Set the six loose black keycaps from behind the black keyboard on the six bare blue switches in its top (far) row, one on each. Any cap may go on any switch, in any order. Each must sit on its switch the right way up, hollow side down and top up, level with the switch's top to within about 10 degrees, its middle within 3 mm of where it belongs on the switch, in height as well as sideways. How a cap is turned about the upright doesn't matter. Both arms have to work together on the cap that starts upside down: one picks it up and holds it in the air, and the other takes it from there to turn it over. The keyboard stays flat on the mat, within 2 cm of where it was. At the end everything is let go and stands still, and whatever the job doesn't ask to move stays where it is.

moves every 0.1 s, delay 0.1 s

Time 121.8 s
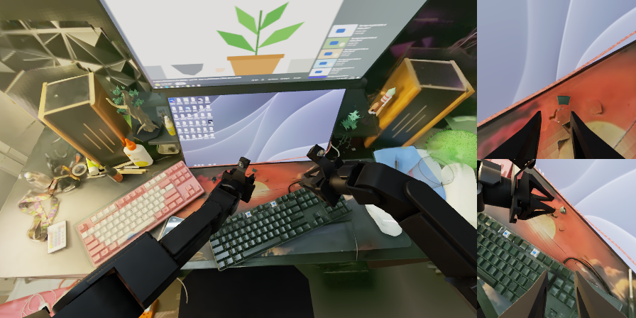C559 R541629311449576540560497580028e613588230 L505658331542551575587501450031e434604246

R521495499499509501500 L508499500
R521496497499508500500 L507498500
R518497496499506500500 L503499501
R516497497499505500500
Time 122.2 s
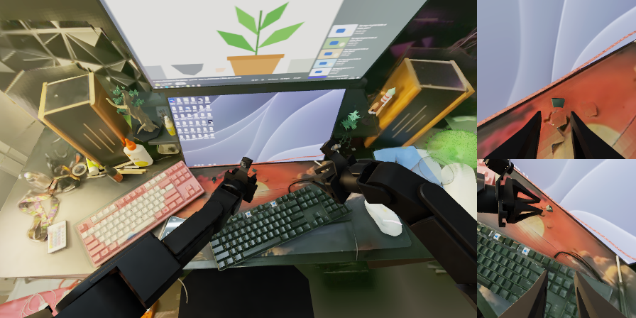C559 R547627313453575546568499573028e614587227 L507658331543551574587500450031e435605246

R513498496499504499500
R512499495499503499500
R512499495500503499500
R514499496499504500500
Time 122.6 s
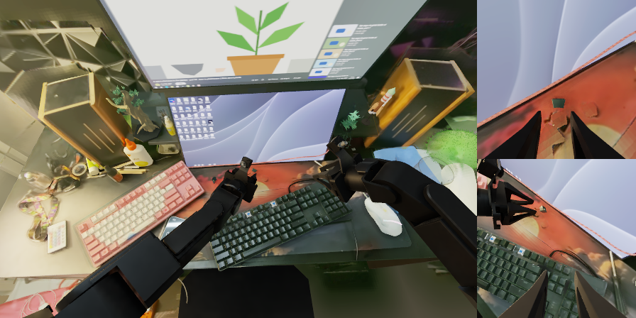C559 R549626314455575548572499569028e614587225 L507658331543551574587500450031e435605246

R514498495499504500500
R511499495
R508501494
R507501494
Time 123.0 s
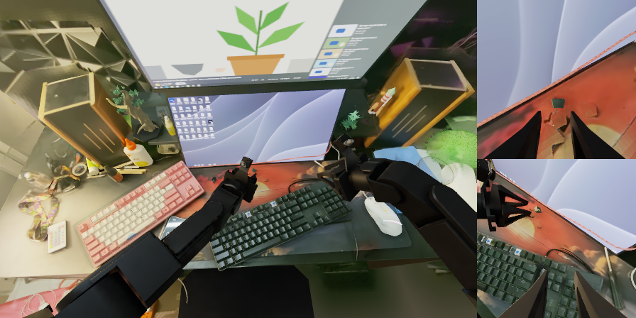C559 R552625314456575550575500566028e614587224 L507658331543551574587500450031e435605246

R507501494
R507501494
R507501494
R504501496
R501500498
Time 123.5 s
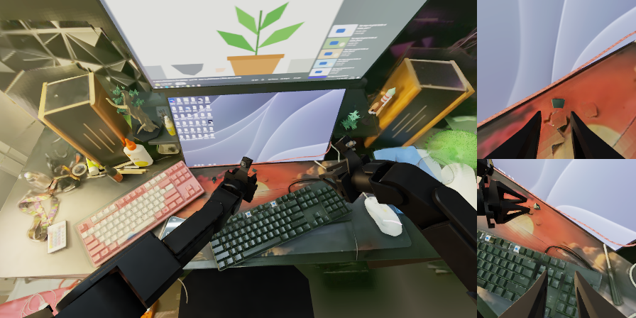C559 R553626313457575550575500566028e615586223 L507658331543551574586500450031e435605246

hold
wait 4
L502502501500501500500
L504503503
L504504505500502501500
